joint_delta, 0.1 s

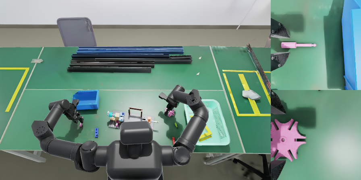R joints 78 -144 -42 -80 -86 47 16, 473 -305 34, -1 -1 -100, 77 -64 0, 98. L joints 119 106 107 -82 105 72 22, 356 485 58, 2 0 -100, 0 -100 0, 34. Camera -161 -12 1384, 54 1 -84, 1 -100 -1

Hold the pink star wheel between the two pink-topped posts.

R512496499510503492499501 L500500500500500500500501
